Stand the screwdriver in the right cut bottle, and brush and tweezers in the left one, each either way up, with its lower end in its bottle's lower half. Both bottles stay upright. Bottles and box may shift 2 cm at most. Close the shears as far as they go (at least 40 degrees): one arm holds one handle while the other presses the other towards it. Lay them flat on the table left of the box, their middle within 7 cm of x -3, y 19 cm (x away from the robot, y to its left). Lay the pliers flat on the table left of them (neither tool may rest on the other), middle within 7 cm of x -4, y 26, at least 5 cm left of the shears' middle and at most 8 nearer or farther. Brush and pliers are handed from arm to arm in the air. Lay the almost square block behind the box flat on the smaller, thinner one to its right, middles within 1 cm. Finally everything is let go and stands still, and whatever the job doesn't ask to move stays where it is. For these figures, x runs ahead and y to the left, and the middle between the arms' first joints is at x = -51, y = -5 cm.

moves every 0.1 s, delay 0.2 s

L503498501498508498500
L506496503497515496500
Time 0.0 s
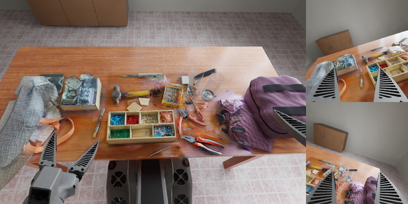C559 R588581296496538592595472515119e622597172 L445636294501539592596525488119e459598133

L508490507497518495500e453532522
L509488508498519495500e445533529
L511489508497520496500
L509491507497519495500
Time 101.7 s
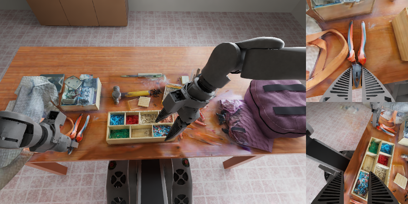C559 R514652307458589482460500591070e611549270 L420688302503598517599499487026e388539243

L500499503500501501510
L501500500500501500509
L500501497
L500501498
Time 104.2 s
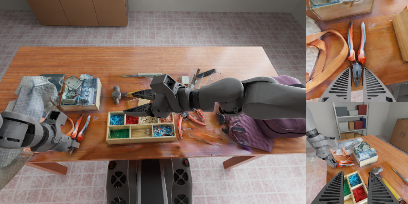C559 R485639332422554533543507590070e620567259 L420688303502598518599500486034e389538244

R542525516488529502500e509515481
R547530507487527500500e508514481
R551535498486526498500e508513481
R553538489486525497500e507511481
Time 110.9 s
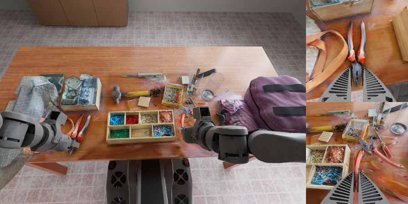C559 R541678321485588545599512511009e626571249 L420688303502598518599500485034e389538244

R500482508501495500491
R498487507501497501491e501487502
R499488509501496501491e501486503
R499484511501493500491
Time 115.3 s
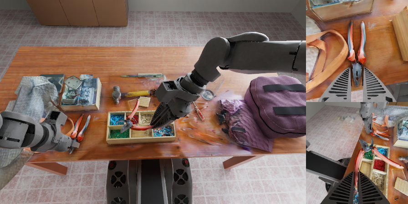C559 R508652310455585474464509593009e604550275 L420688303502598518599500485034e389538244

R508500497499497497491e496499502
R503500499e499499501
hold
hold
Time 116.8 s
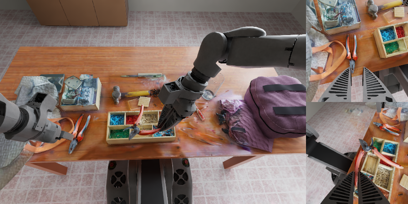C559 R513653309461587470459512590009e602549276 L428656303507598518598497479051e386528231

L521493501500505497540
L521496502500505498540e509488511
L531494504501508497523e512486514
L536492505501509496509
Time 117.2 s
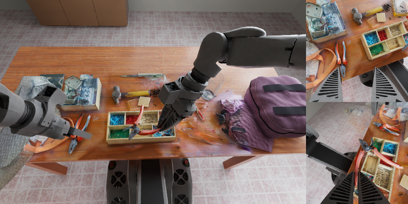C559 R513653309461587470459512590009e602549276 L439652304514597518595492469112e388524234

L521496503501506498500
L521497503501506498500
L531494504501508496500
L536493505501509496500
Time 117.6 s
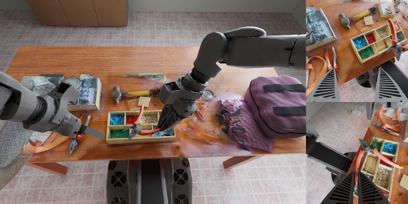C559 R513653309461587470459512590009e602549276 L450649305520596517591488460119e392521239

L521497502501505498500
L521497503501505498500
L530495504501508496500
L536493506501509496500
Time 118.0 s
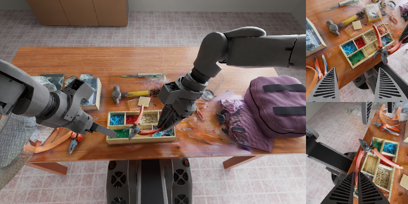C559 R513653309461587470459512590009e602549276 L461647306526595516586484451119e396518244

L520497504500505498500
L521497504501505497500e506503510
L530494505501508496500e508504512
L532496503500508496500
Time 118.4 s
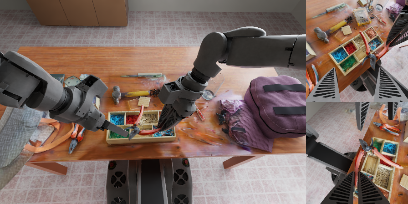C559 R513653309461587470459512590009e602549276 L473644309533593514580481443119e400517248

L519500501500505498500
L516499502501504499500
L518496504501505498500
L517496504501504498500
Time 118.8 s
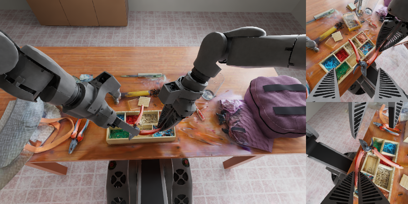C559 R513653309461587470459512590009e602549276 L482643309538592511573478436119e402518252

L514498504501503498500
L512498504501503498500
L509498504
L508498504500501499500
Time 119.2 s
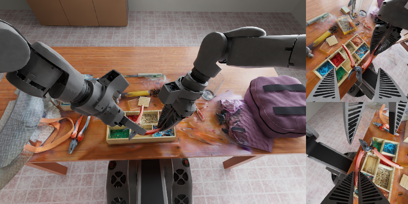C559 R513653309461587470459512590009e602549276 L488642310541591510569476432119e405517255

L507498503500501499500
L506498502
L506498503501501499500
L507498503
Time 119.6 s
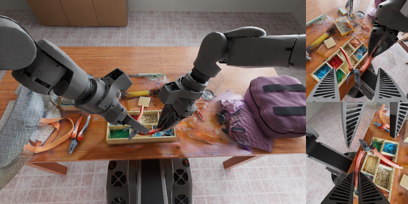C559 R513653309461587470459512590009e602549276 L490641310541591509568476430119e406517256

L506498503501501499500
L504498503
L501499503
L501499503
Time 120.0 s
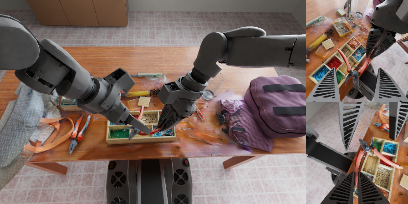C559 R513653309461587470459512590009e602549276 L492641310543590509567475430119e407517257

L501499503
L501499503
L500500502
hold
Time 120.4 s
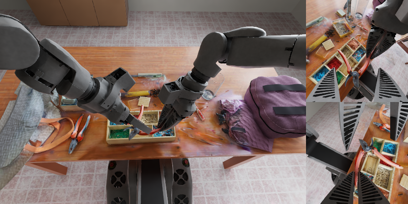C559 R513653309461587470459512590009e602549276 L492641311543590509567476430119e407517257

hold
hold
L506514500496502500500
L510525501494503499500
L507523500495502500500
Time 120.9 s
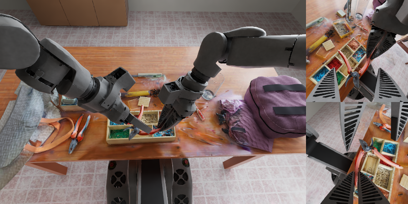C559 R513653309461587470459512590009e602549276 L493642312543590508566474429119e408518258

L507520499495501500500
L508518500496502499500
L506518500496502499500
L506515500497501500500
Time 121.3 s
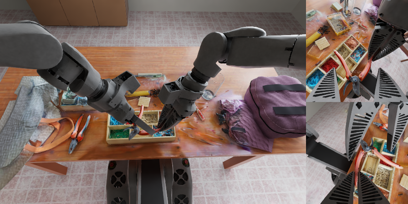C559 R513653309461587470459512590009e602549276 L496651312544590500564469429119e414522265

L504512500498501500500
L504506497499508499500e505509507
L503501496499514499500
L500502492499516499496
